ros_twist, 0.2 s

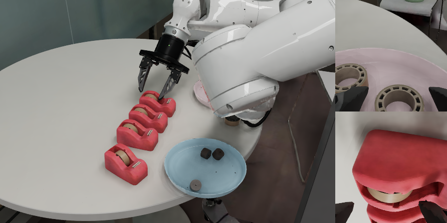R 500 -60 56, 21 63 -75, -97 4 -25, 48. L 291 -220 33, 28 -87 -41, -95 -30 0, 47. Camera 192 712 562, 26 -78 -57, -95 -32 0

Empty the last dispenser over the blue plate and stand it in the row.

right_twist: {linear: {x: 0.002, y: -0.024, z: 0.139}, angular: {x: 0.00, y: 0.00, z: 0.00}}
right_gripper: {position: 0.047}
left_twist: {linear: {x: -0.007, y: 0.086, z: 0.130}, angular: {x: 0.01, y: 0.00, z: 0.07}}
left_gripper: {position: 0.047}
